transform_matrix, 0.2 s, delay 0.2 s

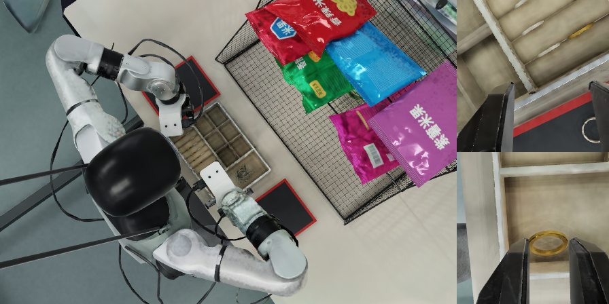R 145 -70 57, 5 34 -94, 100 -6 3, 18. L 171 124 56, -2 -37 -93, -84 51 -18, 36. Camera 74 -173 1220, 12 15 -98, 79 -61 0
right matrix: 0.047 0.998 0.049 0.145 0.937 -0.061 0.344 -0.070 0.346 0.030 -0.938 0.057; gripper: 0.018
left matrix: -0.546 -0.838 -0.024 0.171 -0.775 0.515 -0.367 0.124 0.319 -0.182 -0.930 0.056; gripper: 0.036

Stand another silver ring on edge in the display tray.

right matrix: 0.045 0.997 0.062 0.147 0.825 -0.072 0.560 -0.012 0.563 0.026 -0.826 0.060; gripper: 0.013
left matrix: -0.669 -0.741 0.049 0.177 -0.734 0.650 -0.196 0.160 0.113 -0.167 -0.979 0.053; gripper: 0.037
